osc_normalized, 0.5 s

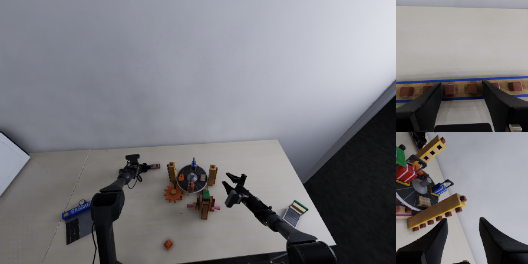R 361 -167 210, 82 55 -18, 40 -33 86, 45. L 550 341 28, 62 9 -78, 15 -99 1, 60. Camera -40 7 971, 69 -4 -72, -3 -100 2

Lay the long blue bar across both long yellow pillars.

[0.000, 0.000, 0.000, 0.000, 0.000, 0.000, 0.10, 0.001, 0.000, 0.000, -0.006, -0.004, 0.008, 0.37]
